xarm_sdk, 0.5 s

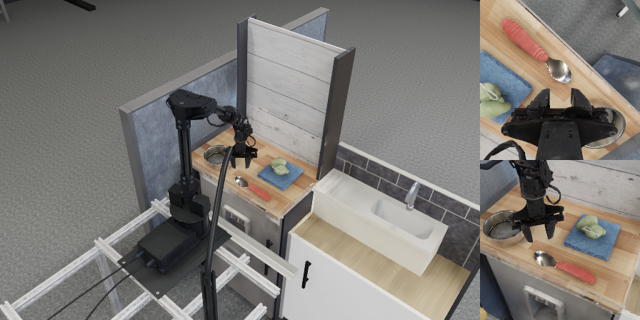R 251 40 59, 2 -1 -100, -64 77 -2, 34. Camera -513 -596 902, 59 49 -64, 64 -77 0
arm.set_servo_cartesian([251.2, 40.3, 59.2, -179.1, 0.5, -140.2])
arm.set_gripper_position(511)

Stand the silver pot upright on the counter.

arm.set_servo_cartesian([258.1, 68.5, 62.4, -179.5, 0.4, -161.1])
arm.set_gripper_position(513)
